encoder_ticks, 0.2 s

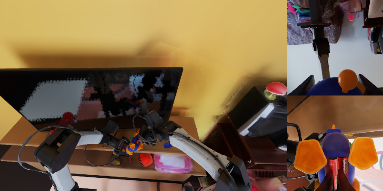R joints 42 90 74 -42 -19 64, 255 -7 177, 14 57 -81, -24 -78 -58, 7. L joints -24 105 46 -12 76 -106, 214 38 98, -31 -92 -23, 94 -34 7, 51. Camera -57 -34 836, 70 3 -71, 6 -100 2
2525,3076,2885,1565,1830,2774,7,1780,3238,2575,1913,2911,839,51

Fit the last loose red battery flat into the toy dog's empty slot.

2527,3088,2950,1499,1837,2771,7,1781,3237,2576,1911,2916,844,14
